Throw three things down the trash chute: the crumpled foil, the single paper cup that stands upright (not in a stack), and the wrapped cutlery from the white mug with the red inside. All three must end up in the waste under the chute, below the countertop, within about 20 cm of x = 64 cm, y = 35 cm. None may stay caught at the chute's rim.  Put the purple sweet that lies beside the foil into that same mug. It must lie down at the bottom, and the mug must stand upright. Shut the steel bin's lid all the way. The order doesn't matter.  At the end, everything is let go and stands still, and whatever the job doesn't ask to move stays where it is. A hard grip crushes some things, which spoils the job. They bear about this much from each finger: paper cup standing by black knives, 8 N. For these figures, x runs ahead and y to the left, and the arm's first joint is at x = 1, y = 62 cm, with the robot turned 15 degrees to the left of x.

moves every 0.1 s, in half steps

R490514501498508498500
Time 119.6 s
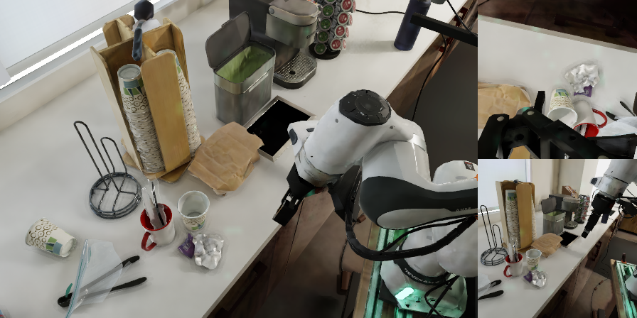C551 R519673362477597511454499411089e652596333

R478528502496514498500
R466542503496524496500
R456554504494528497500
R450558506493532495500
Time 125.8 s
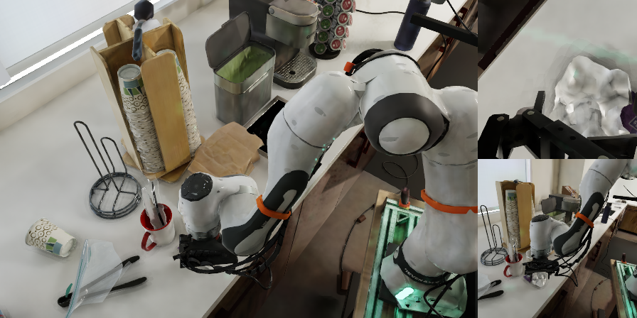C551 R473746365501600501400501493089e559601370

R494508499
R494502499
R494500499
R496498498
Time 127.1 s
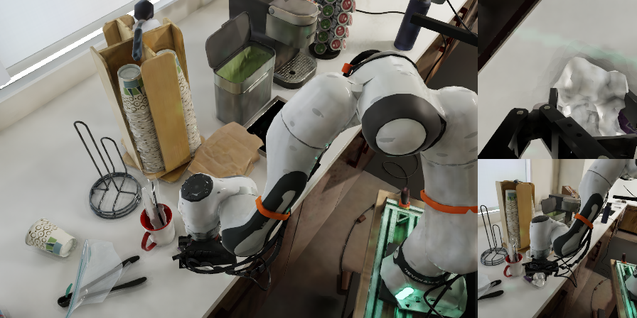C551 R472746365500600500400500493067e558602370

R504500500500500500460
R504502500500500498460
R504502500500500498460
R504502500
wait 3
R504466500
R504432500
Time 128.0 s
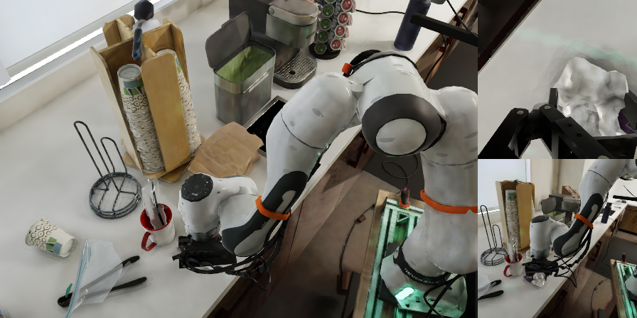C551 R472746365500600500400500493066e559601370

R504392500
R504358498
R506380499
R508416503
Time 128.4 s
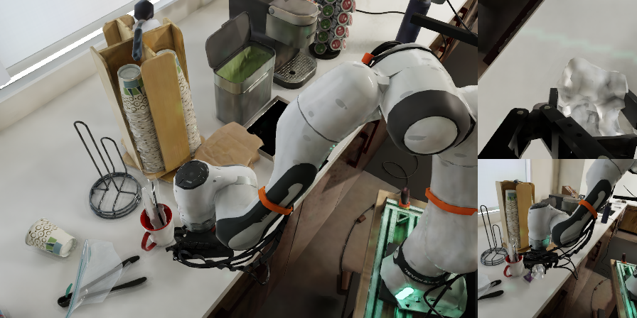C551 R471732365500600502400500495066e565595367

R512456503
R514484501496494498490
R514494499494494499490
R510492499494496499490
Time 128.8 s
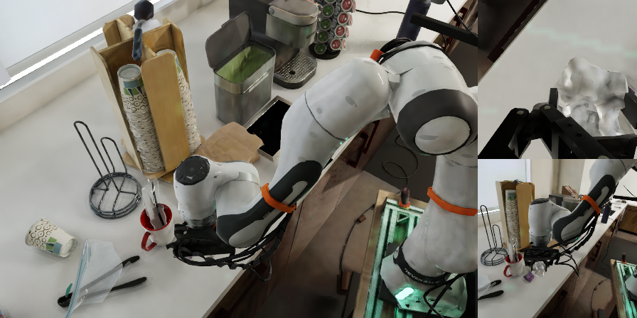C551 R472729365500600501400500494066e567594365

R506490499
R502488502
R502490500
R504492498
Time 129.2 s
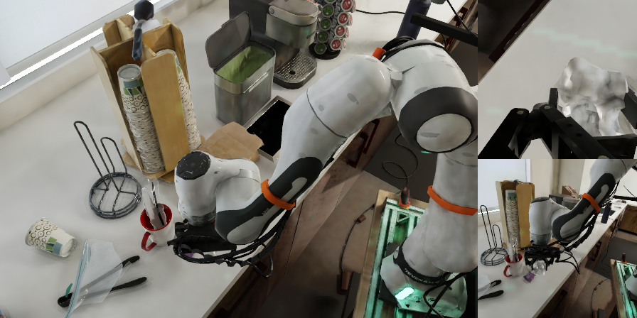C551 R472728365500600499400500493066e568593366

R502496498
hold
hold
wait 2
R500462504
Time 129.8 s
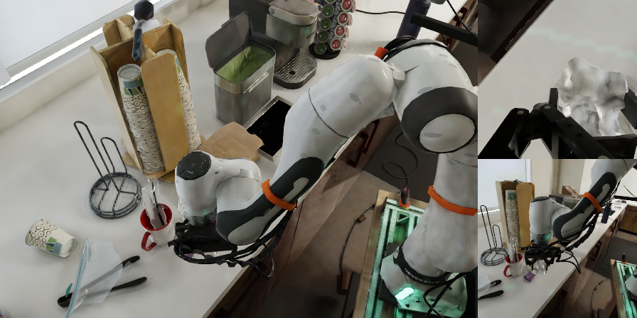C551 R473728365500600500400500492066e570592365

R503424508
R511398531
R519386555502504502490
R526410572502506502490
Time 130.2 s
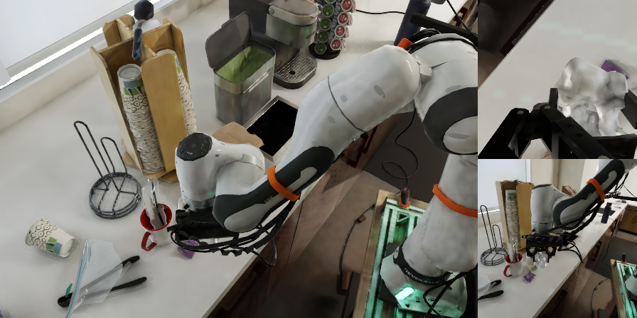C551 R474715369501600499400500494066e576589362

R533442581502508502490
R538474585500510500490
R540496585500510500490
R538504585500510500490
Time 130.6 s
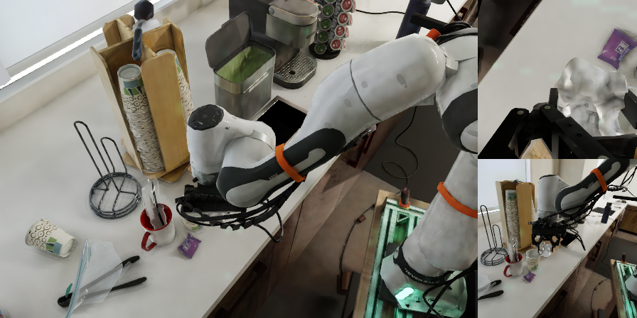C551 R480710381501600500400501499066e582586361

R536504583500508500490
R534502583500508502490
R532500584500508502490
R532500584500508504490
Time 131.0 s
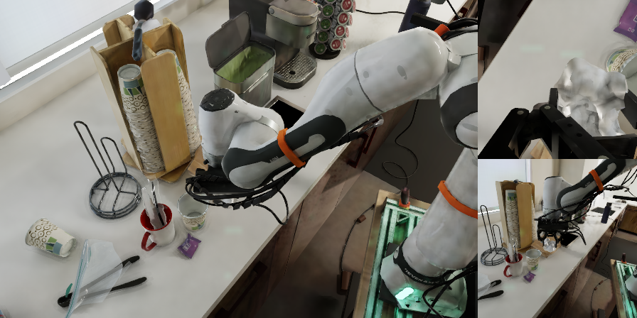C551 R486710394501600499400501504066e584586362

R530502584502508504490
R530502584502510504490
R528504584502510504490
R528506586502508504490
